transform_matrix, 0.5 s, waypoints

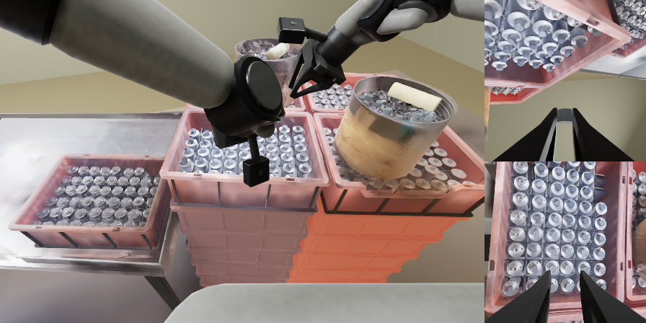R 522 -48 1181, 18 51 -84, 98 -1 21, 25. L 438 107 1132, 52 47 -71, -53 83 16, 13. Base. Camera 65 62 1432, 70 0 -71, 0 -100 0
right matrix: -0.100 0.979 0.180 0.522 0.861 -0.006 0.509 -0.048 0.499 0.206 -0.842 1.181; gripper: 0.025
left matrix: -0.664 -0.534 0.523 0.438 -0.296 0.830 0.473 0.107 -0.686 0.160 -0.709 1.132; gripper: 0.013
base: 0.000 0.000 0.000

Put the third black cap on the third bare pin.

right matrix: 0.448 0.830 0.333 0.531 0.760 -0.549 0.348 -0.096 0.472 0.098 -0.876 1.187; gripper: 0.027
left matrix: -0.375 -0.890 0.259 0.458 -0.672 0.454 0.585 0.127 -0.638 0.046 -0.768 1.105; gripper: 0.008
